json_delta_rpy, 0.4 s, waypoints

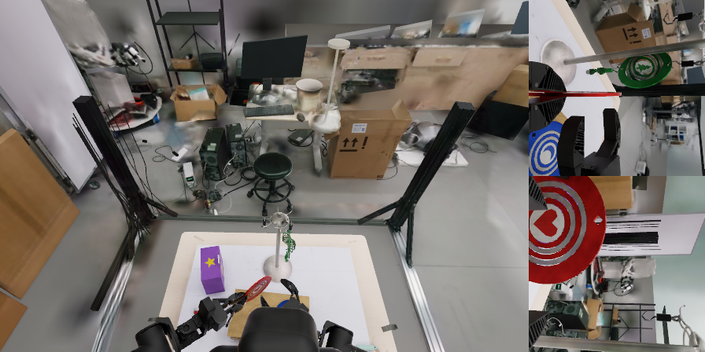R 367 19 214, 77 64 0, 64 -77 0, 94. L 314 113 225, 61 -73 -29, -77 -63 -4, 4. Camera -75 20 1256, 71 2 -71, 2 -100 -1

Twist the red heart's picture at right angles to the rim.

{"right": {"position": {"x": 1.3, "y": 1.0, "z": 1.3}}, "left": {"position": {"x": 4.6, "y": -4.7, "z": 9.6}, "rotation": {"roll": -1.4, "pitch": 2.1, "yaw": 0.5}, "grip": 0.00}}
